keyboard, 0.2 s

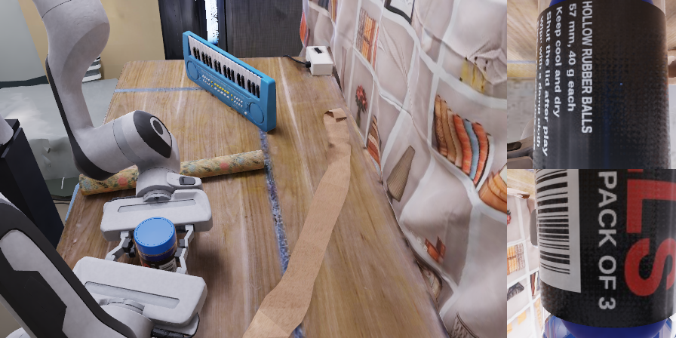R -160 534 433, 20 -16 97, -98 -2 20, 78. L -171 593 487, 14 9 -99, 99 0 14, 78. Camera 707, 0 64 76, 100 0 0

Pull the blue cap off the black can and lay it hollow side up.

R> d1 r1 w7 L> d1 f1 s6
